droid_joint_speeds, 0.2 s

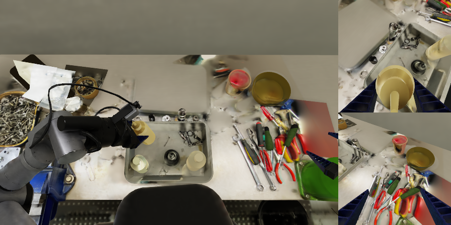R joints 83 -74 -66 -96 17 -61 2, 247 -510 235, 70 42 -58, 51 -86 -1, 103. L joints -43 59 -22 -128 80 74 82, 353 57 165, 25 -62 -75, -85 -50 14, 59. Camera 145 -24 866, 36 -3 -93, -8 -100 0

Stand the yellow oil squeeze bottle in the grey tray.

[0.00, 0.00, 0.00, 0.00, 0.00, 0.00, 0.00, 0.00, -0.87, -0.34, -0.94, 0.28, -0.26, -0.11, -0.17, 0.82]
